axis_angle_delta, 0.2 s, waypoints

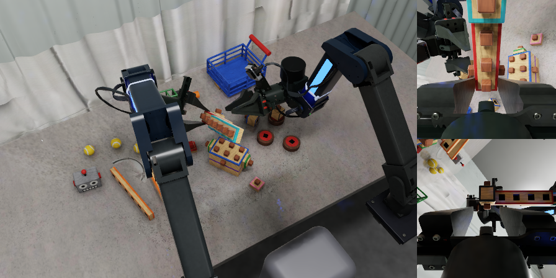R 411 -54 201, 13 99 -1, -78 11 62, 45. L 423 25 210, -22 -80 -56, -45 59 -67, 31. Camera -169 354 1037, 51 -29 -81, -51 -86 -1

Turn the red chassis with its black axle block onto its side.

right position: -0.3 0.7 -0.2; rotation: -0.16 -0.77 0.61 0.8; gripper: 4.6
left position: 0.4 -0.2 1.0; rotation: -0.93 0.07 0.35 2.8; gripper: 0.0
